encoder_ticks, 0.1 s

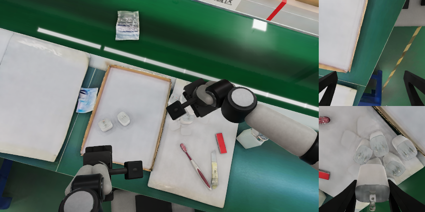R joints -59 37 -67 -93 -17 22 -74, 480 -116 133, -1 0 -100, 92 40 -1, 40. L joints -53 73 -75 -141 -7 57 -57, 302 179 148, 0 0 -100, -100 1 0, 89. Camera 304 88 796, 26 -13 -96, -10 -99 11
1373,2470,1281,993,1852,2295,1208,40,1443,2878,1191,446,1966,2697,1404,89

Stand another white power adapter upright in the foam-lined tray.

1371,2391,1284,1031,1833,2332,1189,0,1443,2878,1191,446,1966,2697,1404,89
